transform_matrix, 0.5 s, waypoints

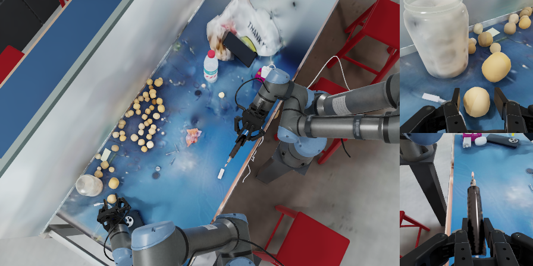R 231 -156 152, 2 76 -65, 100 -3 0, 24. L 588 315 30, 70 -43 -58, -52 -85 0, 48. Camera 199 181 1413, 15 -22 -96, -86 -51 -2
right matrix: 0.020 1.000 0.022 0.231 0.652 -0.030 0.758 -0.156 0.758 -0.001 -0.652 0.152; gripper: 0.024
left matrix: 0.492 -0.525 0.695 0.588 -0.305 -0.851 -0.427 0.315 0.816 -0.002 -0.578 0.030; gripper: 0.048

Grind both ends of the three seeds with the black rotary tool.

right matrix: 0.020 1.000 0.023 0.231 0.652 -0.030 0.758 -0.156 0.758 0.000 -0.652 0.152; gripper: 0.000
left matrix: 0.491 -0.524 0.696 0.571 -0.306 -0.852 -0.425 0.326 0.816 -0.005 -0.578 0.109
